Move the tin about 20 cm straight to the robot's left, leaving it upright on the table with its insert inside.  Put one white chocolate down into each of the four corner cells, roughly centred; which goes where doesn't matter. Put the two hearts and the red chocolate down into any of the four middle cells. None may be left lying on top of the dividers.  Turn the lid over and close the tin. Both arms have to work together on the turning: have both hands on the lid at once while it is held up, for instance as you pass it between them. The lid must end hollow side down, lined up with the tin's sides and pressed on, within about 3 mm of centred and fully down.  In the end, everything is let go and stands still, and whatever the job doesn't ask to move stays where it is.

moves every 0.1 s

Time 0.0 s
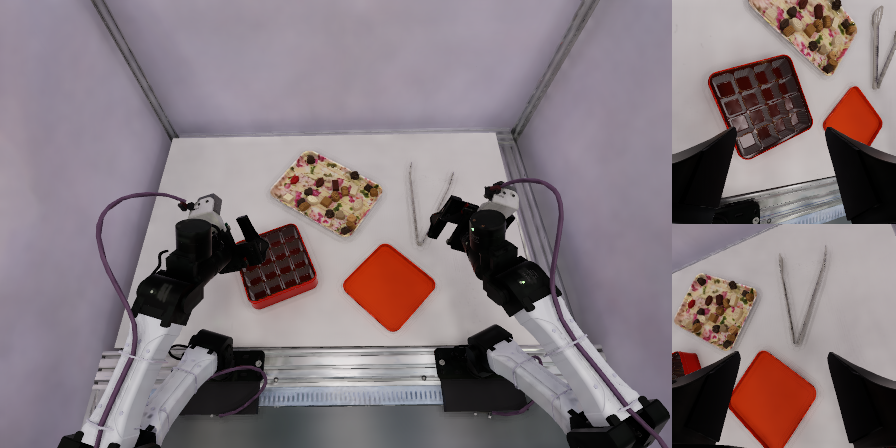C560 R562679362500542591594530486095 L447682349522558579593464501096

R506501505500496497495 L506503506500501501500
R511503510499493495495 L511506513
R523505522498484489484 L523513528500503504489
R529506532498476484487 L532517542501504505489
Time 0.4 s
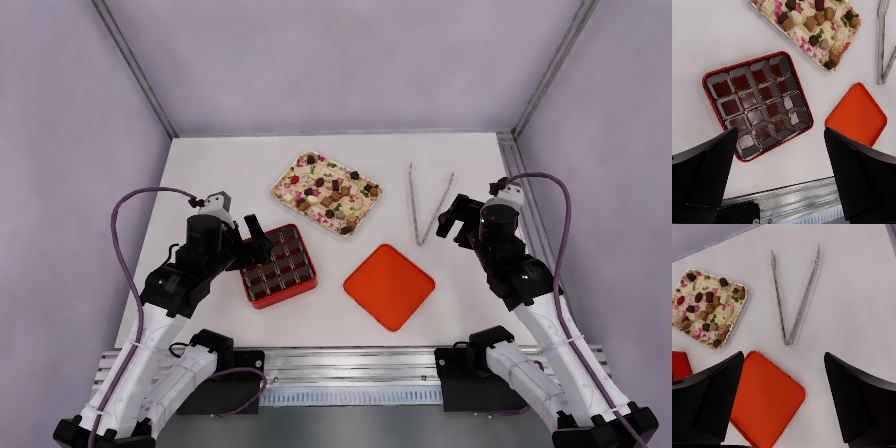C560 R569682365500547589596525486083 L451686352523562575594467499089

R530505539499467480478 L541518555503504506482
R525499542501460479486 L544517563505504506489
R514486537505461482485 L547513568508504505483
R508475533510465485494 L549505571511504504490
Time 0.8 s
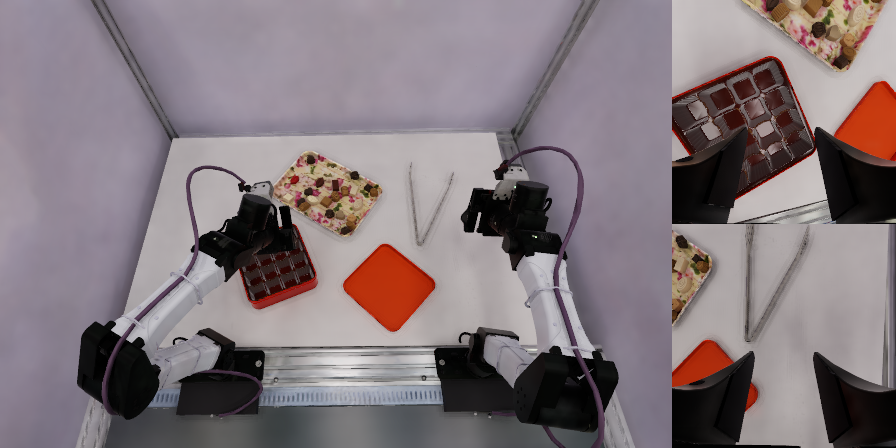C560 R581692374488560579599511507063 L464702366520572566597477495069

R499468523514474489500 L552495576514505503484
R496470516513482493500 L555492578514506502490
R496475511511489495500 L554495576513507503484
R498476510509493497500 L553499573511507504490
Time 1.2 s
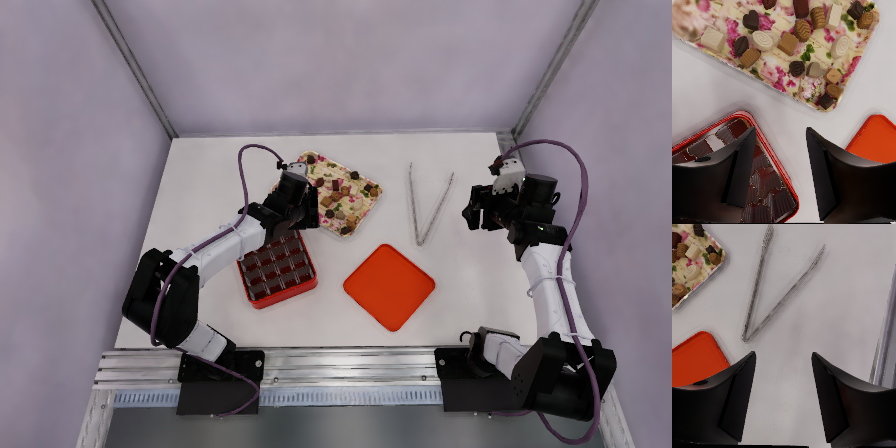C560 R580690377478557579597506523061 L479708386520571567598483488051

R500477510509495497500 L553502571510508505484
R501477510509496498500 L553504569509508506490
R501481509507498498500 L553507567508508507484
R501487506505499499500 L551511564507509507490
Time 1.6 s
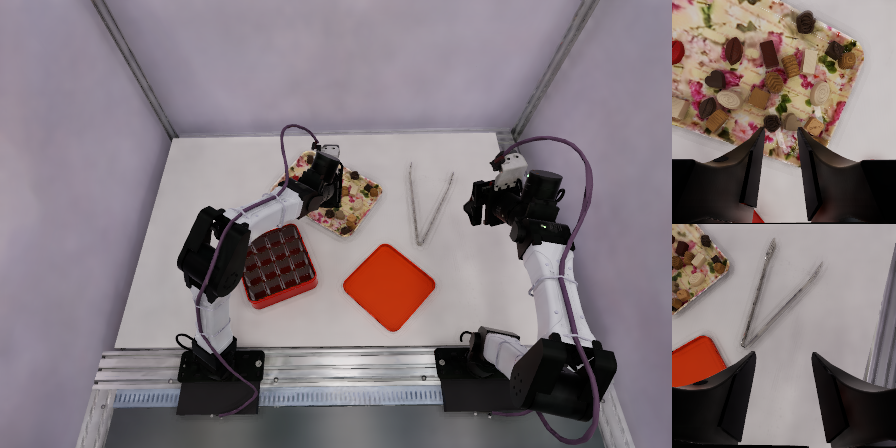C560 R581685379476553582596502527061 L495715406521570568597490480033

R500494503 L546516557505508507493
L539522549503508508500
L529520535502506508500
L521516525502505507500
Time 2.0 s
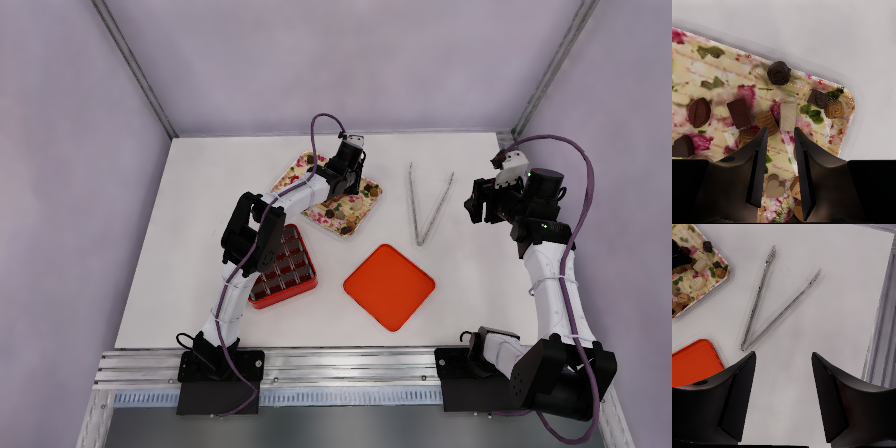C560 R581684380476551582596502527061 L507725422522570568596496473030

L512505512502504505500
L507494507503502503500
L504488505503501501500
L504487505503501500500
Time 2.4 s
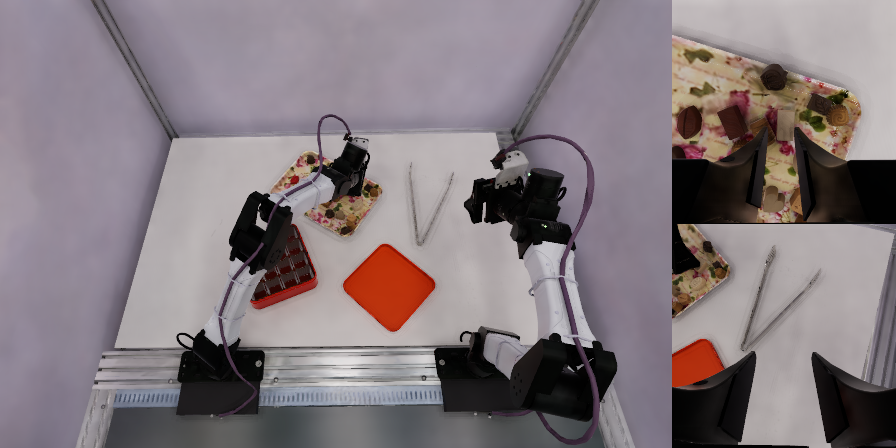C560 R581684380476551582596502527061 L509728423521572567596498471030

L504486506503501500500
L504487505503501500500
L504488505503501500500
L502494502
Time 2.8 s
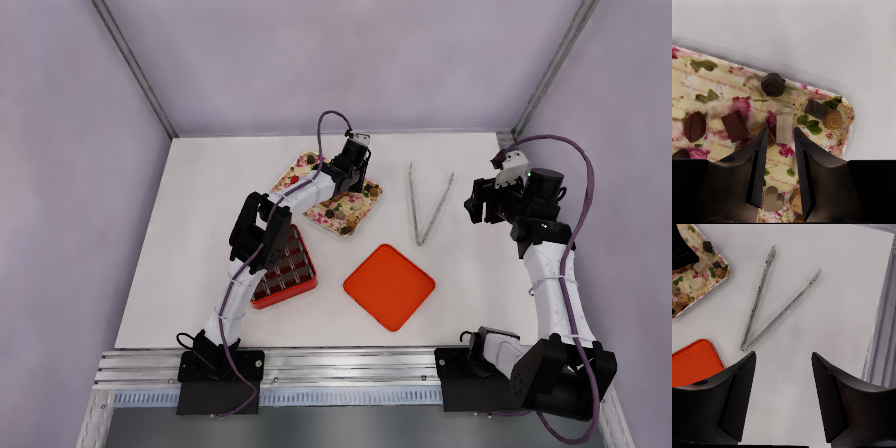C560 R581684380476551582596502527061 L509725424522570568596499471030

L501498500
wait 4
L501505501
L502510501
L503513501499499499500
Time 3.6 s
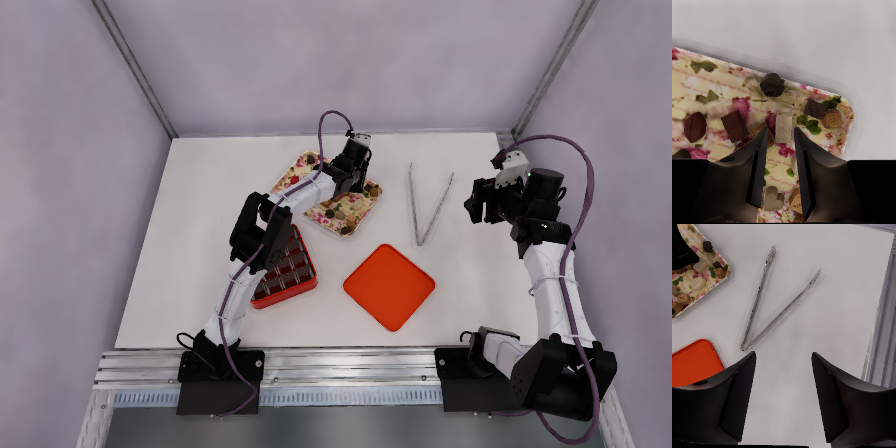C560 R581684380476551582596502527061 L510725424522570568595499470030

L502514501
L503515502
L504513503
L504512503
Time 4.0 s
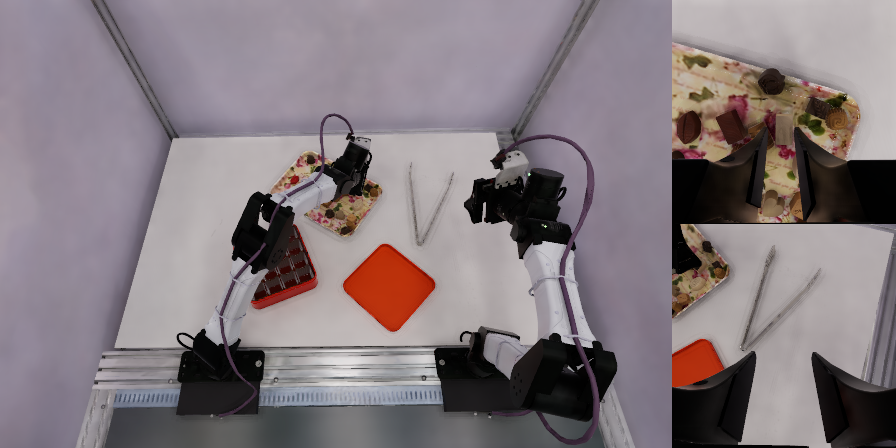C560 R581684380476551582596501527061 L509729424521571567595500470030

L505512503
L505512503500500497500
L505511503
L504510502
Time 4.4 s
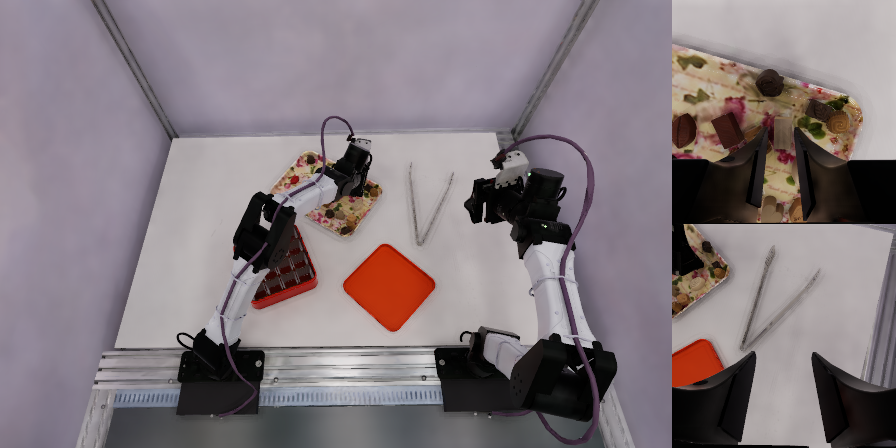C560 R581684380476551583596501527061 L510731424521571567595500470030

L503507502
L504504502
L504503502
L504503502
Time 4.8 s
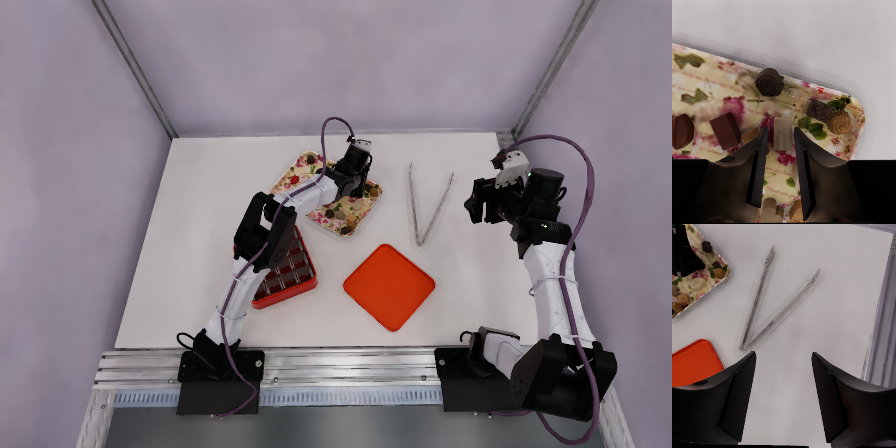C560 R581684380476551583596501527061 L510731424521571567595500470030

L504503502
L502504501
L501503500
hold
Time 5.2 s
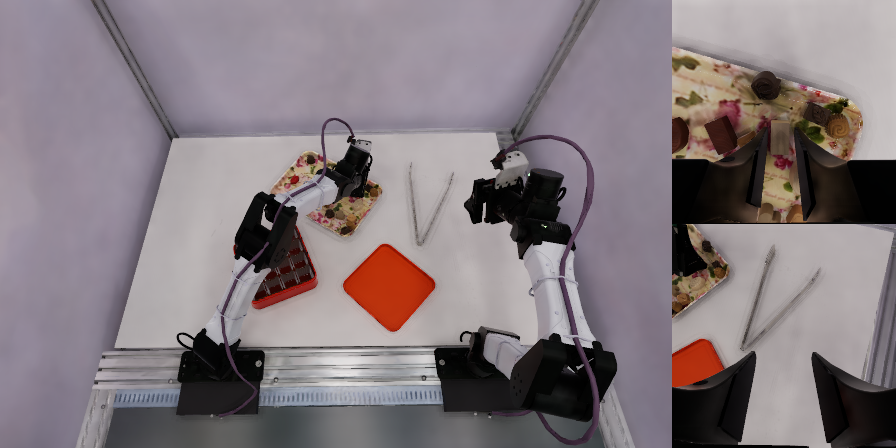C560 R581684379476551582596502527061 L511732424522571567595498470030

hold
hold
hold
hold
L499501499500500501480
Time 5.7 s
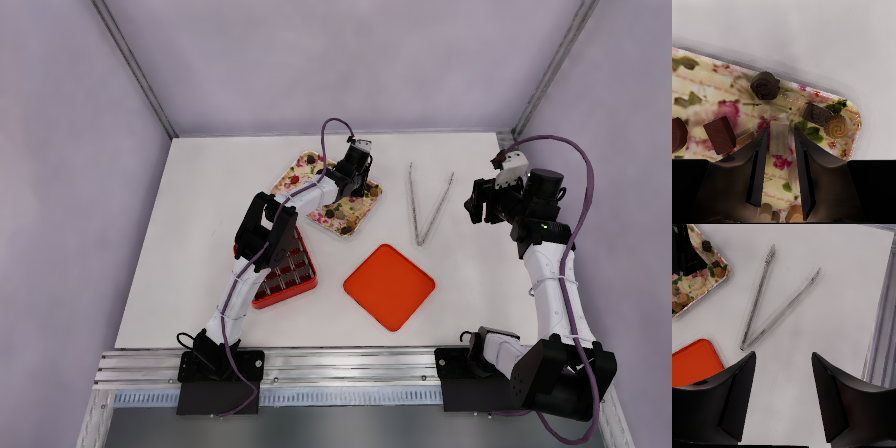C560 R581684379476551582596502527061 L511732425522571567596498470027

L499501499500500501480
L499500500500500501485
L499501500500500501491
L499501500500500500491
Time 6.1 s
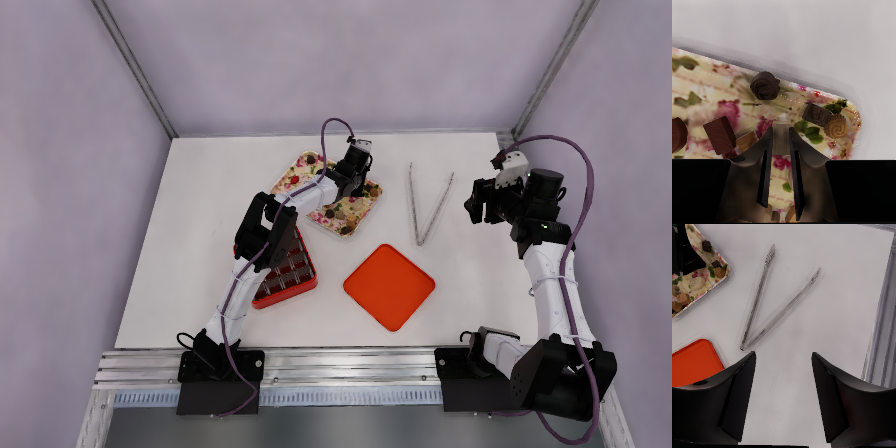C560 R581684379476551582596502527061 L511732424522571567596498470019

L499500499500500500491
L499491499500499501490
L500482499
L498461499499498502490
L497439499499496502490
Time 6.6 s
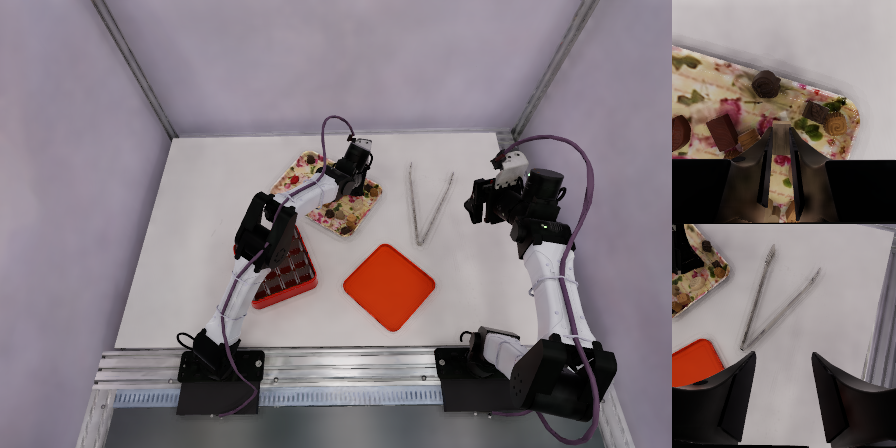C560 R581684379476551582596502527061 L511729425522572566596498471019

L482433486498490501490
L464438469497483501490
L444462448494478501490
L434474442495474500490
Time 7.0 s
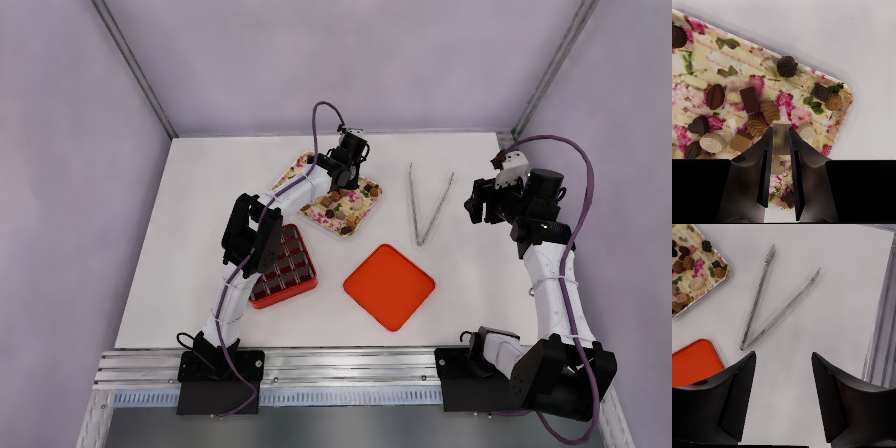C560 R581684379476551582596502527061 L502717416513575565599498483019

L432484442497473498490
L433490448499472497490
L434493451500471496490
L433492455501470496490
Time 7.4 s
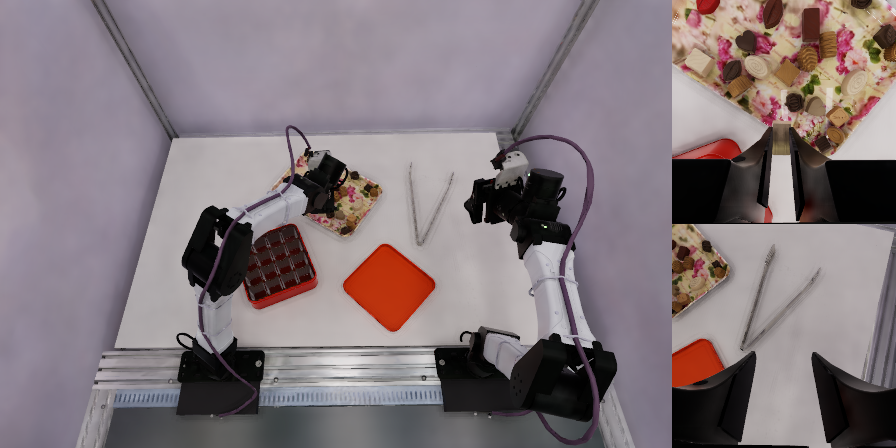C560 R581684379476551582596502527061 L484718396498580560600498506019

L435491458502470496490
L438491459502472497490
L449493466502477498490
L458495472501481499490
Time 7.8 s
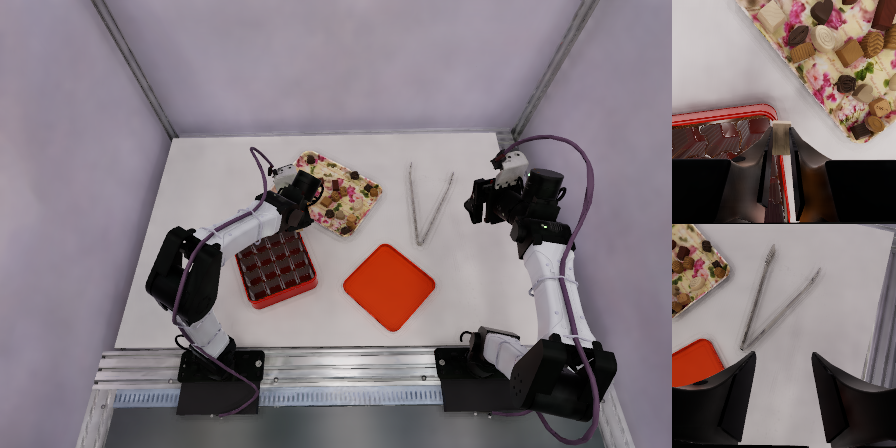C560 R581684379476551582596502527061 L468716385488580559596493529019

L471497483500487501490
L480499489500492502490
L485498492500495503490
L487498493500496503490
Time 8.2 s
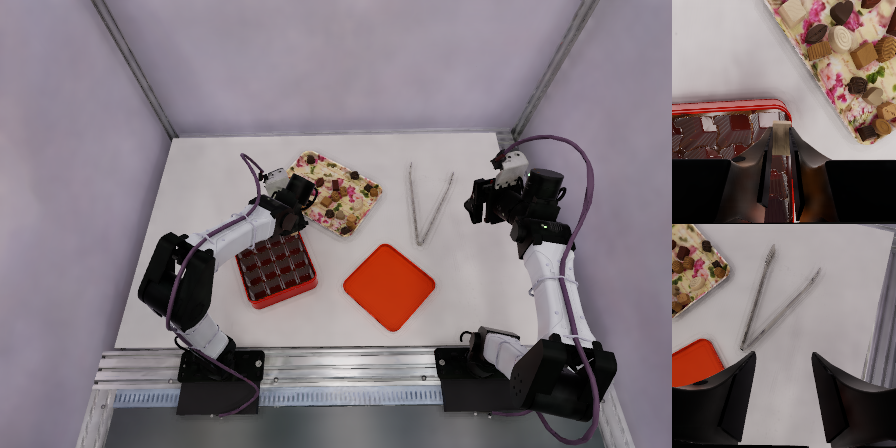C560 R581684379476551582596502527061 L465716383486580559594492534019

L487497494500496503490
L487496494500496503490
L489497494500497503490
L491498496500498502490
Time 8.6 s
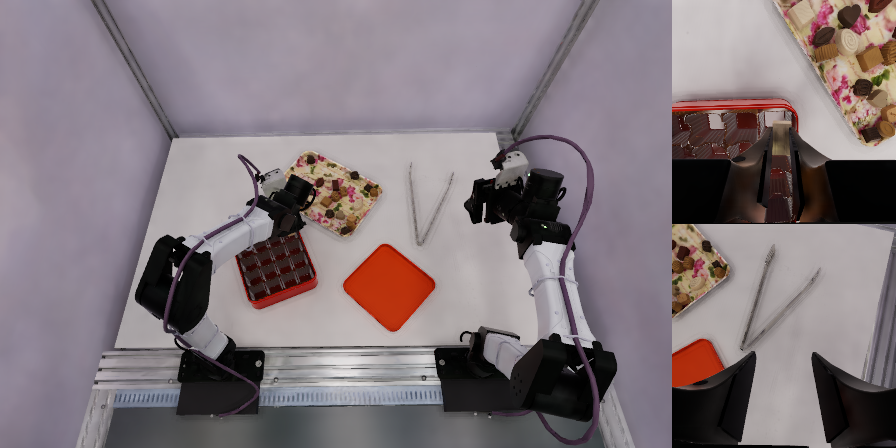C560 R581684379476551582596502527061 L463715382483579559593493537019

L495500497
L498501499
hold
hold
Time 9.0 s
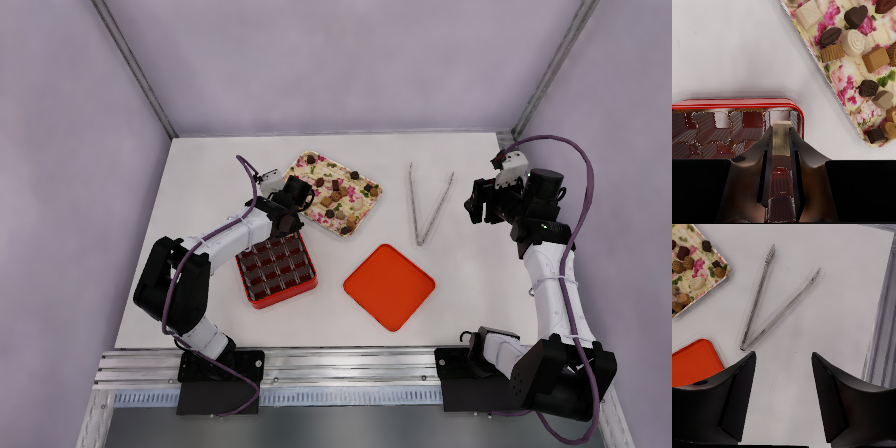C560 R581684379476551582596502527061 L462715381481579558592494538019

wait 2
L501507501498500501490
L501513501497500501490
L501519500496500502490
L502523500495500503490
L502524501495500503490
L502520501496500502490
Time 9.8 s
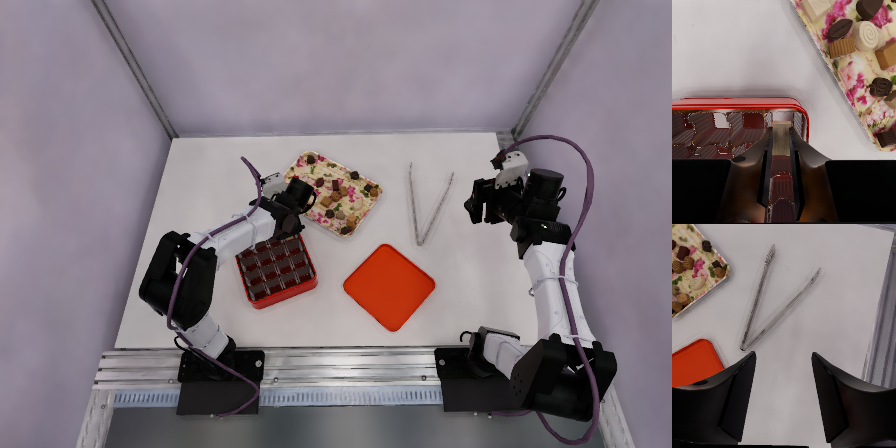C560 R581684379476551582596502527061 L461720381479581555592498538019

L502517502497501501490
L503515503498501501490
L503517503497501501490
L503519502497501502490
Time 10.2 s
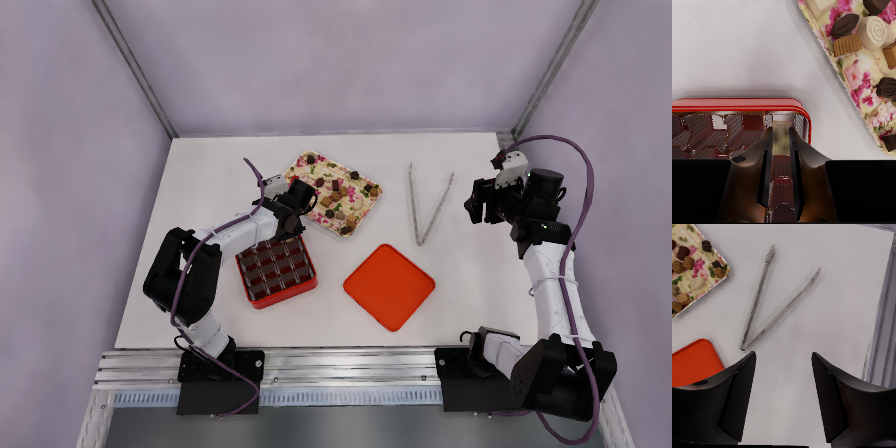C560 R581684379476551582596502527061 L461722381479582553592500538019

L503516502497501501490
L503512503
L503510502
L503510502
L503510502
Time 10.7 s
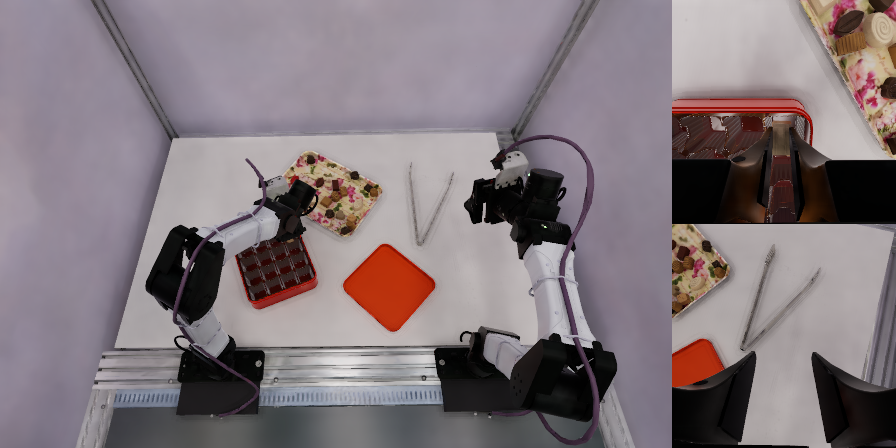C560 R581684379476551582596502527061 L461723381478582553592500538019

L503510502
L502509501
L502509500
L502508498497501500490
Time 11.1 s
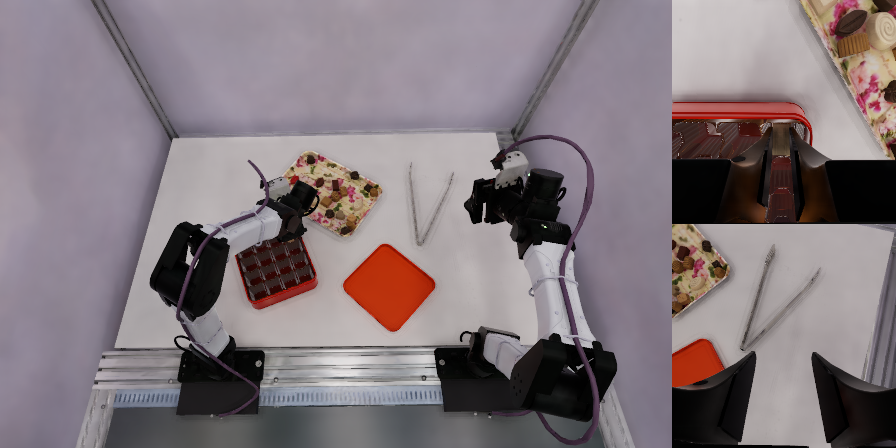C560 R581684379476551582596502527061 L462727381477583552592502538019

L502501498
L502493500
L501493500
L501493500
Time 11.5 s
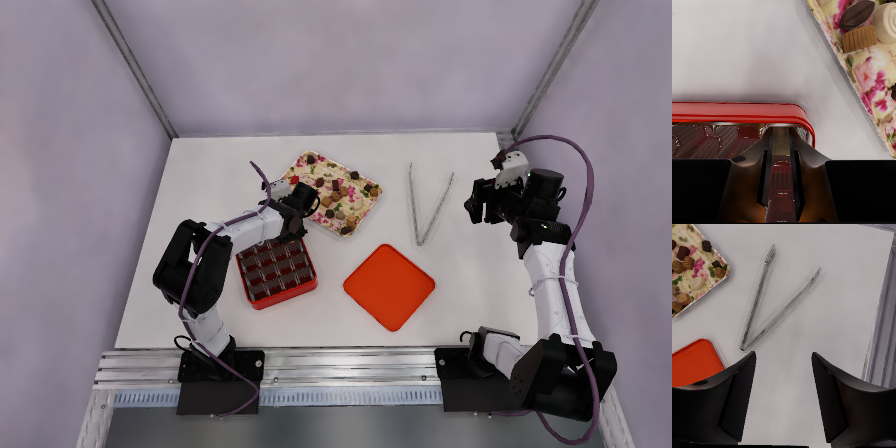C560 R581684379476551582596502527061 L462728381478583550593502538019

L501493501
L500493501
L500494501
L499496500
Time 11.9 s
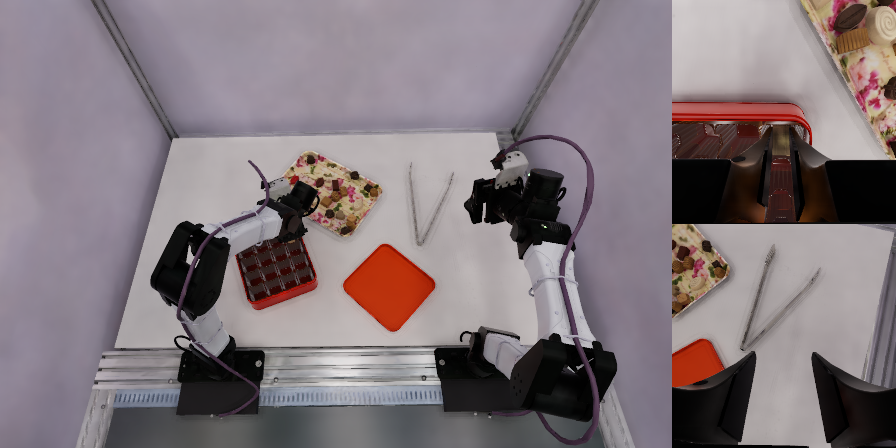C560 R581684379476551582596502527061 L462726381479583552593500538019

hold
hold
hold
hold
L499501499500499501514
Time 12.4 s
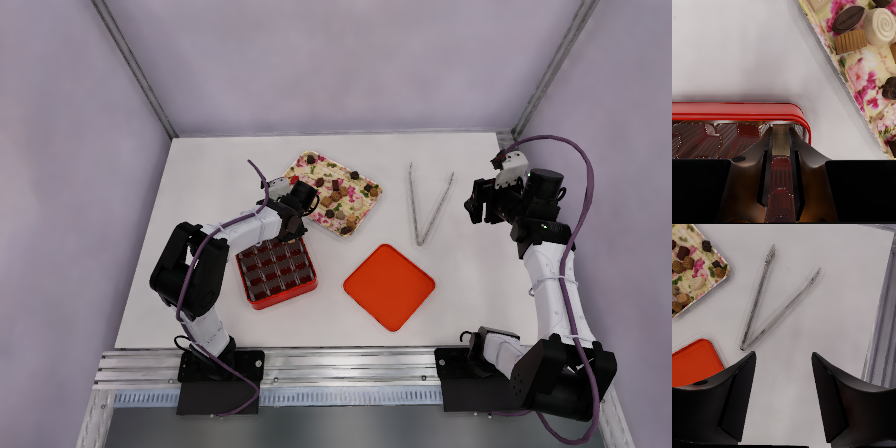C560 R581684379476551582596502527061 L462726381479583552593500537019

L499501499500500501505
hold
hold
hold
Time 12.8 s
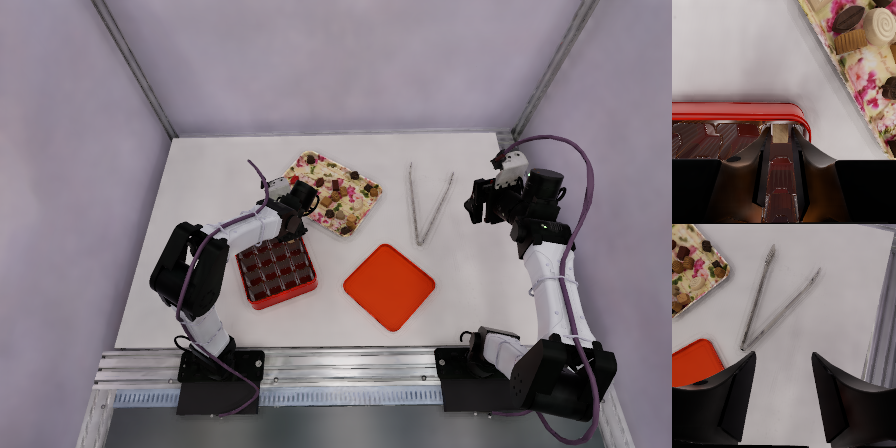C560 R581684379476551582596502527061 L462726381479583552593500537024

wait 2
L499491500502499500500
L499482500504499498500
L500467501506500497500
L500457501508501495500
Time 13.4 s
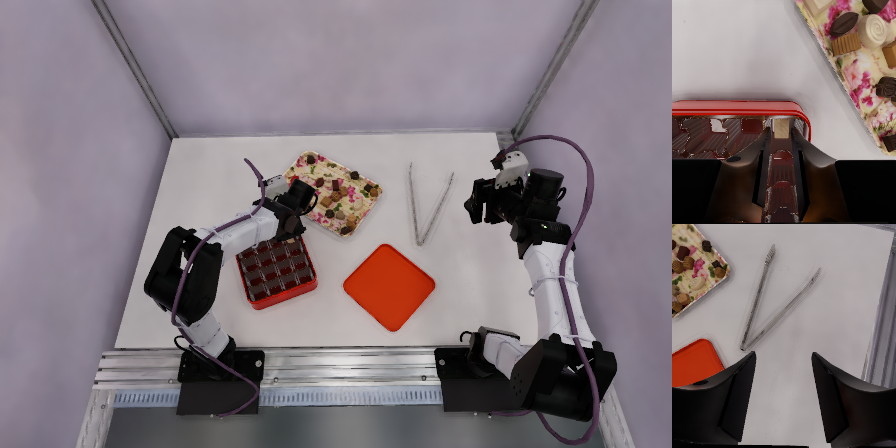C560 R581684379476551582596502527061 L462721381480581554593498538024

L514457508506510497500
L528461516503519499500
L550477530501526501507
L568493538499531501507
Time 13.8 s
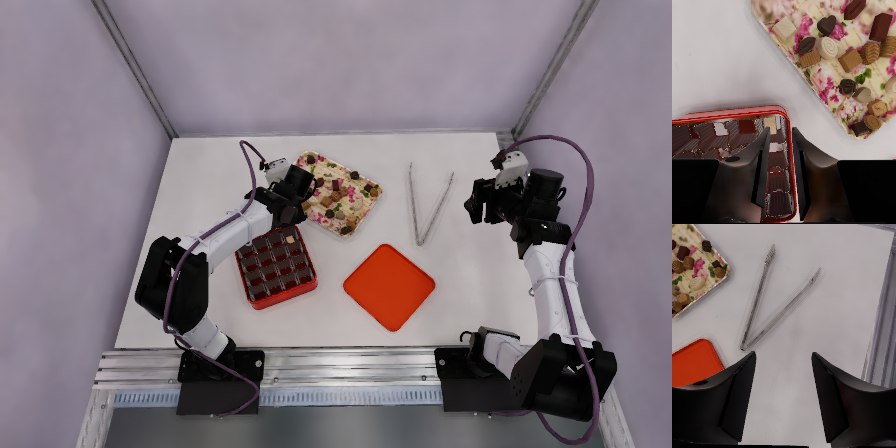C560 R581684379476551582596502527061 L468708386488578562597495525027

L579512540497533502510
L582519540496534502505
L582516542499534500507
L583512544501535498505
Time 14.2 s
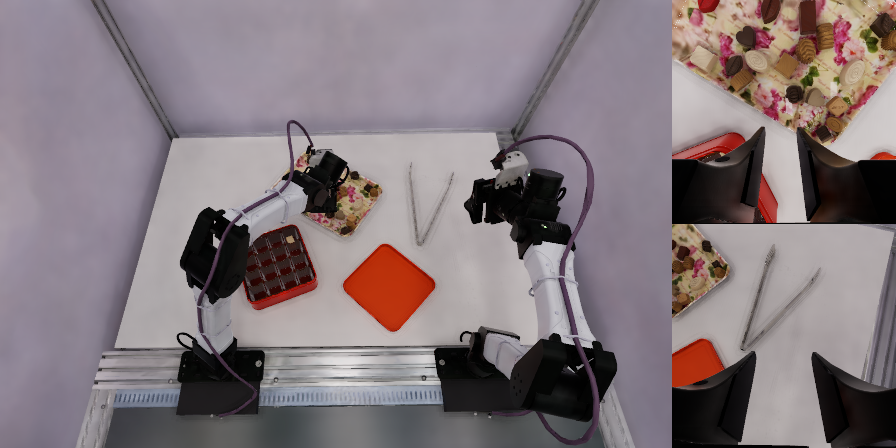C560 R581684379476551582596502527061 L489715398502581559600501495036

L578518539501534498500
L573527535500532498500
L558529525500526498500
L547525518500521498500
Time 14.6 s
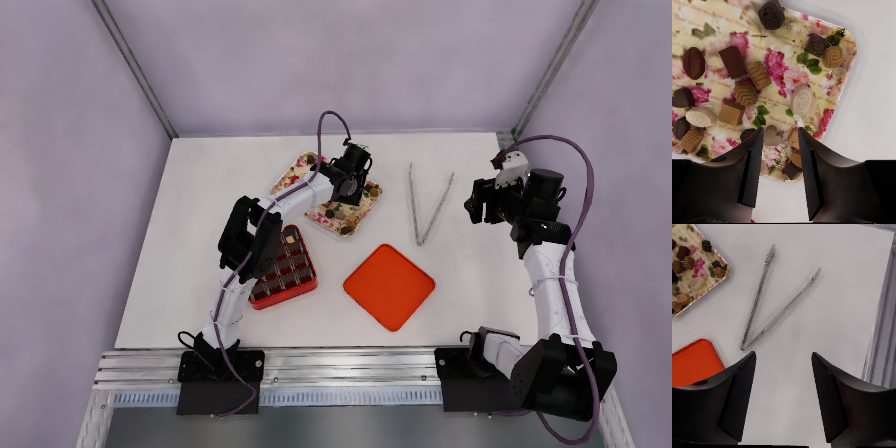C560 R581684379476551582596502527061 L506723407516582555595502469038

L532513510500515497500
L526501509502510496500
L520497506502507495500
L517498505501505495500
